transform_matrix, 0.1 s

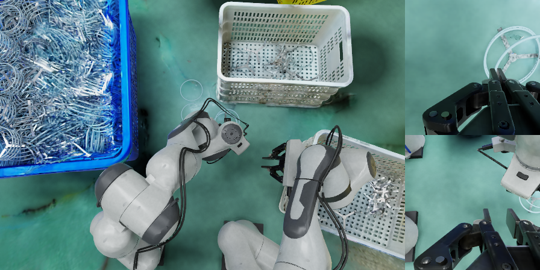R 290 -243 314, 6 64 -76, 100 -8 1, 27. L 442 -109 75, 23 1 -97, 97 2 23, 4. Camera 162 -52 1317, 21 4 -98, 7 -100 -2
right matrix: 0.059 0.997 0.058 0.290 0.761 -0.082 0.643 -0.243 0.646 0.006 -0.764 0.314; gripper: 0.027
left matrix: -0.023 0.974 0.226 0.442 1.000 0.021 0.011 -0.109 0.005 0.226 -0.974 0.075; gripper: 0.004

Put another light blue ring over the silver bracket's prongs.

right matrix: 0.058 0.997 0.056 0.290 0.761 -0.081 0.643 -0.243 0.646 0.005 -0.763 0.314; gripper: 0.026
left matrix: -0.026 0.974 0.223 0.439 1.000 0.025 0.009 -0.104 0.004 0.223 -0.975 0.068; gripper: 0.000
